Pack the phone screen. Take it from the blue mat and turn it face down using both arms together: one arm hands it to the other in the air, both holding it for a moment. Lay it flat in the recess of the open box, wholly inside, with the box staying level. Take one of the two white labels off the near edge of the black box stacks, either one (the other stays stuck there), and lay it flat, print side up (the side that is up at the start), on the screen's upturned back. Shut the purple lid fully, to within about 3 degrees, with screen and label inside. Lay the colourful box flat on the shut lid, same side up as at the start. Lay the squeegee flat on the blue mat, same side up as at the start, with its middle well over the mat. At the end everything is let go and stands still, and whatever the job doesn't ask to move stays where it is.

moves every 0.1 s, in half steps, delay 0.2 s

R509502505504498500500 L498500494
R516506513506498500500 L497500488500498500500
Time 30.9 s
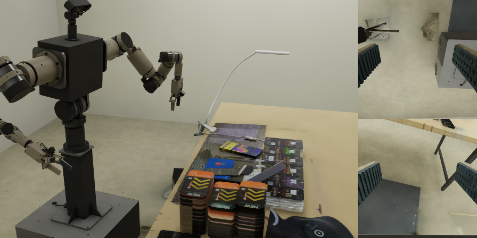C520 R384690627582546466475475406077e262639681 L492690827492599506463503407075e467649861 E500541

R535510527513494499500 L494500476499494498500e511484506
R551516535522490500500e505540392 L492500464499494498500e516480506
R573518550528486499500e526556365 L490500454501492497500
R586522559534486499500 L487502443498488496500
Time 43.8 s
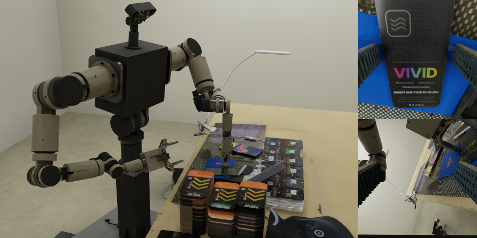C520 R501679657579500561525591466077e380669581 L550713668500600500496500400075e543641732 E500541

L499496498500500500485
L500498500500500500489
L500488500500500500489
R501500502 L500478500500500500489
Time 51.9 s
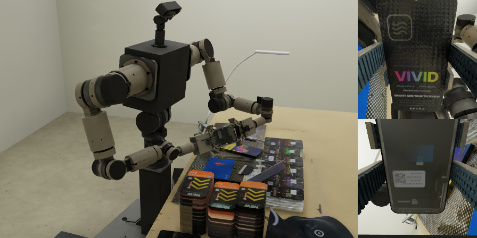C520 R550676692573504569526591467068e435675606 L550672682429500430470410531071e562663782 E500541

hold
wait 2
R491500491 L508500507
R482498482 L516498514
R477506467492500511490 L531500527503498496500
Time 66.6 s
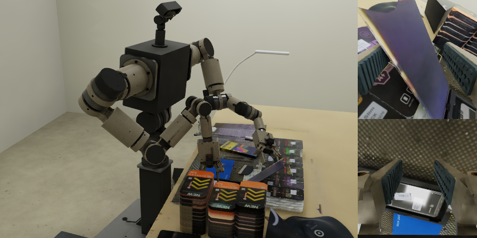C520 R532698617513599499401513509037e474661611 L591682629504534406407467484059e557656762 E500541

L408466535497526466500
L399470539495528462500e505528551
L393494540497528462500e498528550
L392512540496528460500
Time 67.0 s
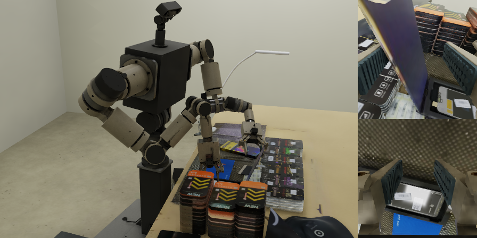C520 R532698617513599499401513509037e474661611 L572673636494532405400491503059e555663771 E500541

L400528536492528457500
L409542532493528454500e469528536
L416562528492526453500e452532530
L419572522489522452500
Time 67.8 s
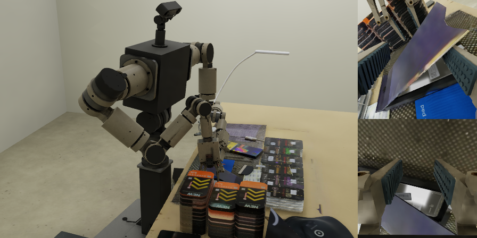C520 R532698617513599499401513509037e474661611 L534692648480531407425557535059e545674787 E500541

L496520533499502494500
L511508548
L511506541
L508504530
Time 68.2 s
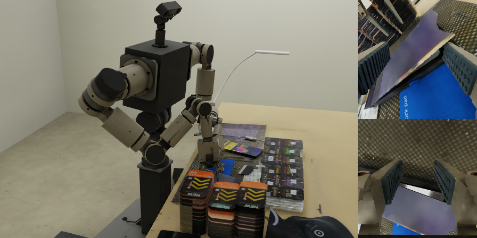C520 R532698617513599499401513509037e474661611 L531699654480531407432564536059e540677792 E500541

L504502516e483506511
Le479506499
hold
hold
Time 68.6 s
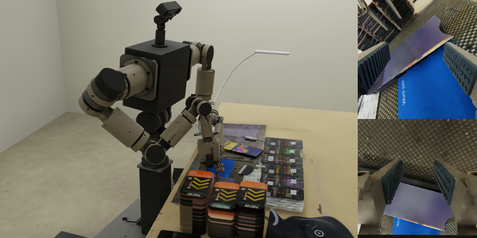C520 R532698617513599499401513509037e474661611 L533700660480532407432564536059e540678798 E500541

hold
L507500501505498502500
L514502502510498502500
L530502507520494504500
L546502511531490505500e472500456
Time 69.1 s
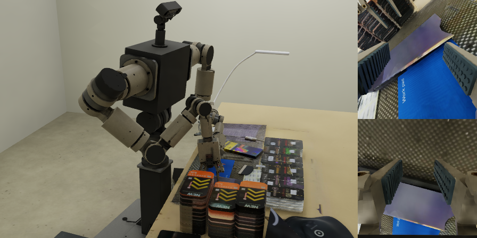C520 R532698617513599499401513509037e474661611 L534700660480534408432562538059e538678796 E500541

L559500511539486507500e482492428
L569500513546484511500
L573498513547484510500
L576500514550484507500
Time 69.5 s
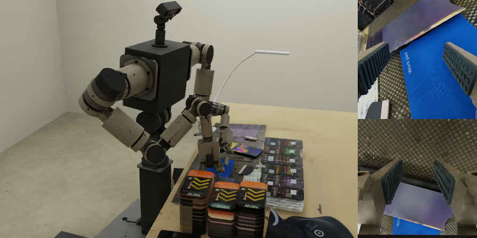C520 R532698617513599499401513509037e474661611 L545702664485558420425546547059e538675786 E500541

L575498512550484507500
L576496514548484508500
L573498513546486507504
L570496510544486507500e575384430
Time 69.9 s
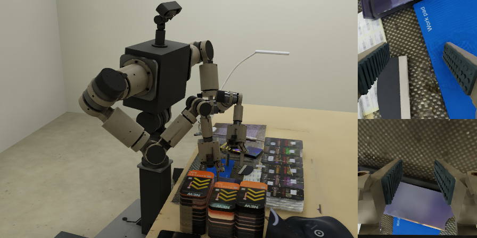C520 R532698618513599499401513509037e474661611 L561704668489584448416520551059e551662766 E500541

L548506508531490505500e560402455
L538514506521494501500
L518522505512496501500
L504520500
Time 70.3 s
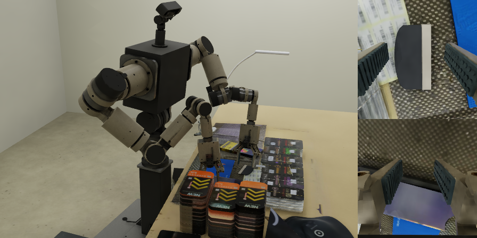C520 R532698617513599499401513509037e474661611 L573706671487595473412501547062e563643753 E500541

L498514501e512498507
Le514494506
L505500502
hold
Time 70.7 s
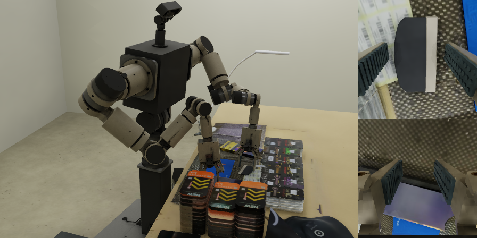C520 R532698617513599499401513509037e474661611 L574709671487596476411500546062e564639751 E500541

hold
hold
hold
L500504500
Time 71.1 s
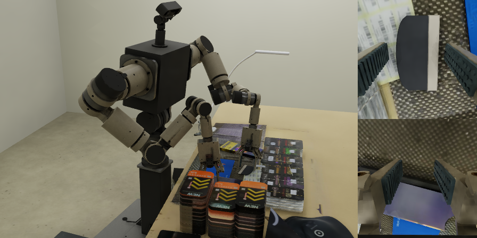C520 R532698617513599499401513509037e474661611 L574709671488596476411500546062e565639751 E500541

L501510502
L499512503
L499512503
L501504502500500500494
L501498502500500500494e510496506
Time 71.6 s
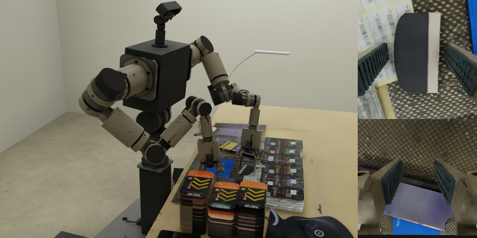C520 R532698617513599499401513509037e474661611 L574711671488596476411500546062e565639751 E500541

L500498500500500500479e512496505
L503496501500498500482
L500498500500498500488
L500500500500500500489
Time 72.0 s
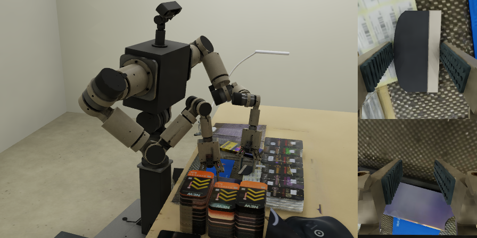C520 R532698617513599499401513509037e474661611 L574711671488596476411500546052e566639752 E500541

L500488500500500500489
L500476500500500500489
L483472506
L465472511
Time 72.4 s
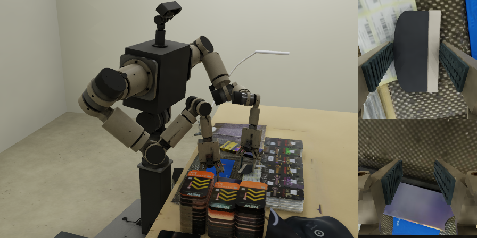C520 R532698617513599499401513509037e474661611 L574709671488596476411500546052e566639752 E500541

L434486519
L410498529
L403504530
L402500528
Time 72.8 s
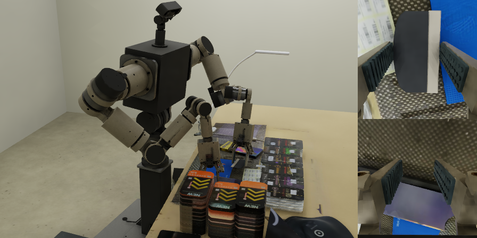C520 R532698617513599499401513509037e474661611 L563704675488596476411500545052e564645755 E500541

L428512522
L453520512e455536509
L477524507e460530504
L492526502
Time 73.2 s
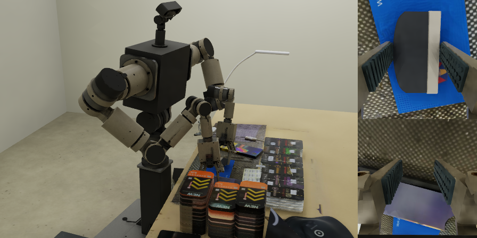C520 R532698617513599499401513509037e474661611 L546706680488596476411500545052e558654759 E500541

L499514503500500500514
L501502502500500500513
L500500500500500500510
hold
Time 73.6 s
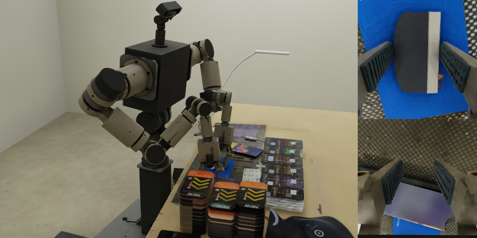C520 R532698617513599499401513509037e474661611 L544710681488596475411500545057e553658760 E500541

hold
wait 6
R504500509501496497500 L500488500
R507500519502494495500 L500476500
R515500539505488491500 L506460508
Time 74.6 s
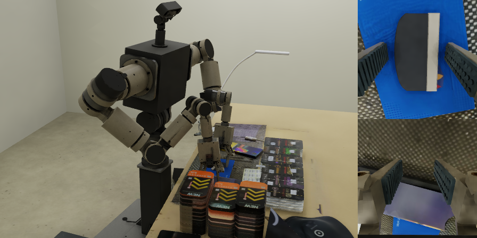C520 R532698618514599499401514508037e474661611 L544709681488596476411500545063e553658759 E500541

R521500556505482488500e493504499 L513450518502500499500
R526502576507476483500e487508500 L534470546505502497500e510502511
R534502592511470477500 L552492570504504496500e517516534
R534502601513468476500 L560502584507504496505
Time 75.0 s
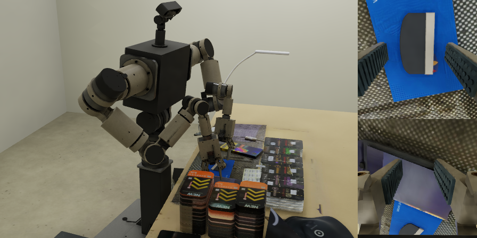C520 R536698628522597505402522498037e472662612 L547701685488597477411500546063e555656760 E500541

R535502603511468477500 L566506597509504496505
R536502605511468477500 L568504596508504494506
R536502605513468476500 L568504596509504496500
R535502603513468476500e493504499 L568506598509506496505e526510561
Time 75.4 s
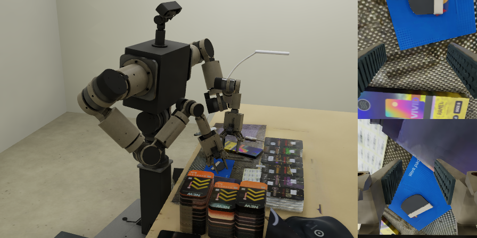C520 R545698651537590521412541477037e468665616 L560701704491598483413500549066e561659770 E500541

R534502604511468477500e498500496 L568506598508506494500e525506564
R535504603511468477500 L564504593508504494505
R535502603513468476500 L565504595509502496500
R535502603511468477500 L550516574507502496500
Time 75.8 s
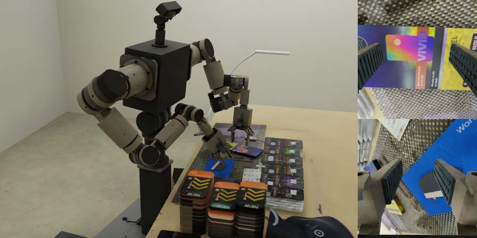C520 R554698675546579541430560462037e467665617 L575702726494599490415500553071e568660784 E500541

R535504603511468477500 L537526553505502497500
R535502599511468477500 L519528529e509498540
R534502595511470477500e541468511 L504528509e502502526
R530508579507480483500e540466514 L502514504
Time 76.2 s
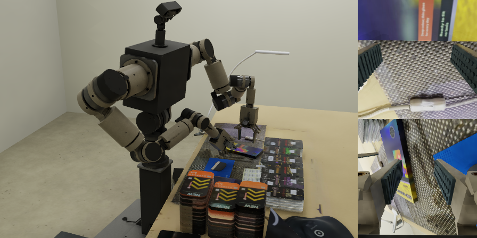C520 R562698699547565560454576454037e470663621 L585706739496600494416500554073e572660795 E500541

R529518559502488490500
R520516541502492495500
R512514521
R506506508
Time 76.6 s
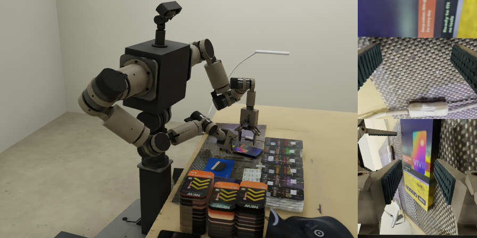C520 R569700715544556570470583453037e478656626 L585709740496600495416500554073e572660798 E500541

Re507494492
Re506496490
hold
hold
